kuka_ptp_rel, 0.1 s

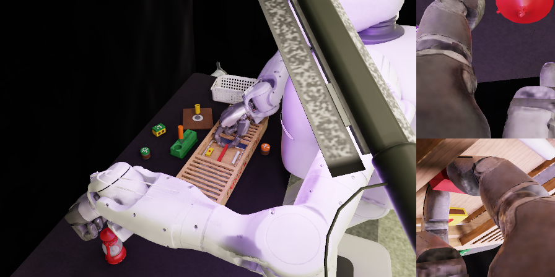R joints 82 -42 -28 111 -89 -19 -35, 349 -17 53, -3 41 -91, -100 -8 0, 8, tips -41 -87 194, -41 -101 194, -26 -77 96, -5 -81 91, 14 -87 80. L joints 36 -69 59 84 -111 34 -7, 483 469 148, -1 -4 -100, 91 42 -3, 60, tips -49 61 200, -48 131 199, -22 72 103, -2 75 100, 16 82 88. Camera 82 756 804, 30 -69 -66, -91 -40 1

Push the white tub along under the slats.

R: PTP_REL {A1 -0.17, A2 0.94, A3 0.25, A4 -0.34, A5 0.20, A6 0.01, A7 -0.57}
R: GRIP(0.0)
L: GRIP(61.1)
